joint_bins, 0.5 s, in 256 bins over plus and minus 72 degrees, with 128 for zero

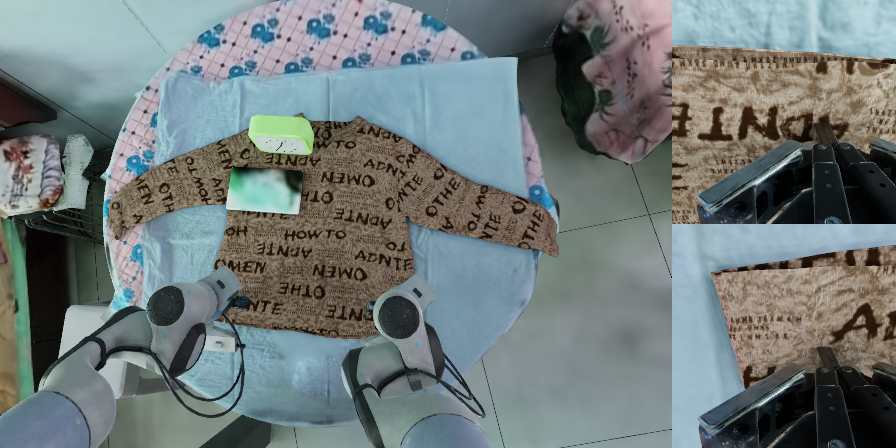R joints 5 16 6 -146 -8 165 20, 453 -217 19, 4 1 -100, 5 100 1, 0. L joints -12 17 -2 -143 3 164 -15, 461 187 20, 4 -1 -100, 4 100 0, 1. Camera 454 -192 1087, 19 11 -98, 2 -99 -11

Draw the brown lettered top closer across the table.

129 121 128 115 126 134 127 1 123 119 128 111 128 136 119 0
